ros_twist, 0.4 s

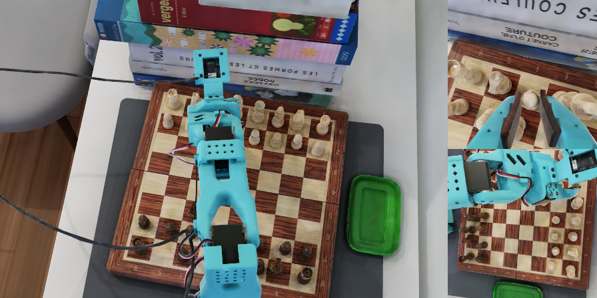R 307 47 73, 66 12 -74, 19 -98 1, 11. Camera -83 12 831, 39 3 -92, 12 -99 2

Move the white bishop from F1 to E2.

twist: {linear: {x: -0.027, y: -0.019, z: 0.055}, angular: {x: 0.01, y: -0.08, z: 0.00}}
gripper: {position: 0.000}
